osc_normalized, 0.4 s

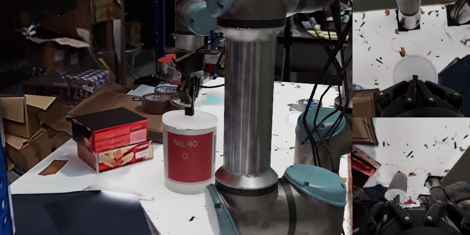R 251 -406 297, -9 64 -76, -99 -13 0, 87. L 345 -193 218, 0 0 -100, 11 99 0, 1. Camera 6 1125 670, 26 -91 -33, -96 -27 0

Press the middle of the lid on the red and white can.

[0.000, 0.000, 0.000, 0.000, 0.000, 0.000, -1.00, -0.002, -0.001, -0.026, 0.000, 0.000, 0.000, 1.00]
